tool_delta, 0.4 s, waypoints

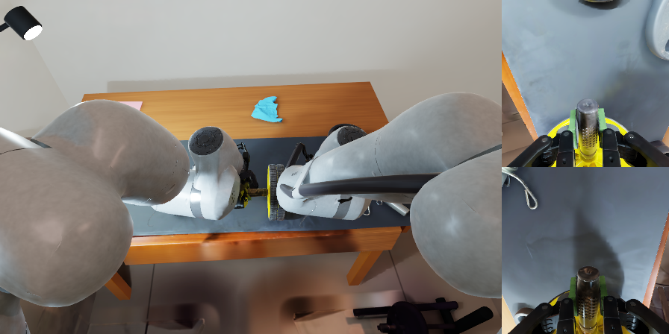R 152 784 534, -11 95 29, 5 30 -95, 26. L -22 779 532, 19 94 28, -3 -28 96, 25. Camera 859, -1 78 63, 100 1 0

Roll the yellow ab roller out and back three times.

R506505495499501503540 L491495500499500500539
